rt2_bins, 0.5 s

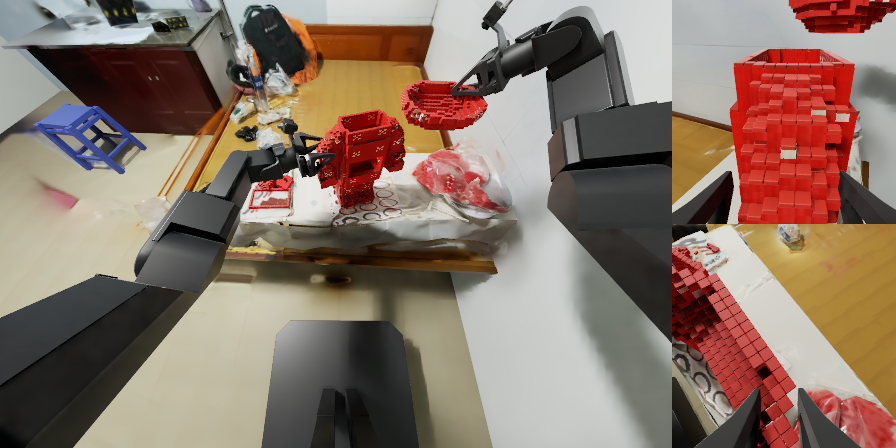R 741 -272 373, 44 56 -70, 80 -60 2, 23. L 677 48 247, 37 -93 1, -93 -37 -1, 63. Base. Camera 217 23 622, 50 0 -86, 0 -100 0

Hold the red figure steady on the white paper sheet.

0 140 179 144 126 126 144 255 128 127 128 128 128 127 134 128 128 128
